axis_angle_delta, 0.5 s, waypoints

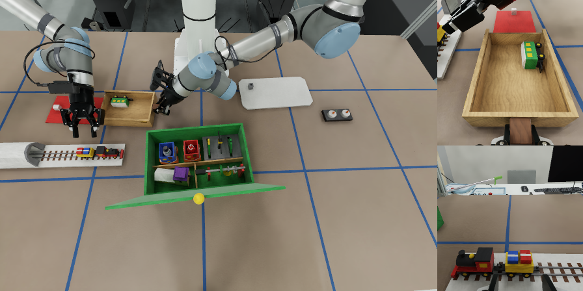R 455 -428 64, 86 -1 -50, -2 -100 0, 60. L 321 -185 37, -5 -64 -76, -100 7 0, 27. Camera 804 7 707, -41 7 -91, 6 100 5

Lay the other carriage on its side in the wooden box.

right position: 4.4 -0.1 -2.5; rotation: -0.72 -0.64 -0.27 0.2
left position: 0.0 0.0 0.0; rotation: 0.58 -0.06 0.81 0.1; gripper: 0.0
